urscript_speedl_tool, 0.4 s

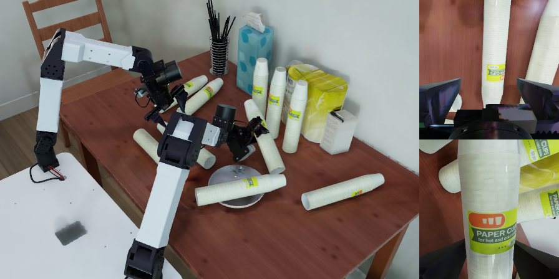R 173 893 1097, 81 40 42, 51 -84 -18, 46. L -119 853 1138, 31 94 12, -68 31 -67, 79. Camera 988, 0 64 77, 100 0 0

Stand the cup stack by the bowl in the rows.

speedl(in_tool([0.018, 0.058, -0.023, -0.48, 0.07, 0.53]), a=5) # right
rq_move(174) # right
speedl(in_tool([0.000, 0.000, 0.000, 0.00, 0.00, 0.00]), a=5) # left
rq_move(23) # left
